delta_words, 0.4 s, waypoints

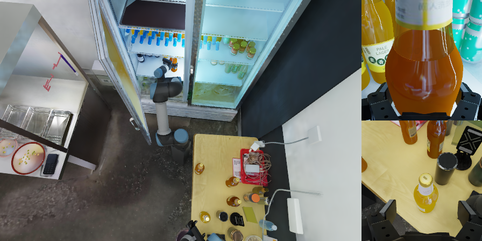R 119 1400 -172, 48 82 32, 55 0 -83, 75. L -70 1571 1244, 46 43 78, 86 0 -51, 67. Camera 1695, 0 93 37, 100 0 0

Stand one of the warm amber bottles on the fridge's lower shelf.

R away 1 tipaway 0 open 1 L right 1 down 5 away 1 cw 1 close 40
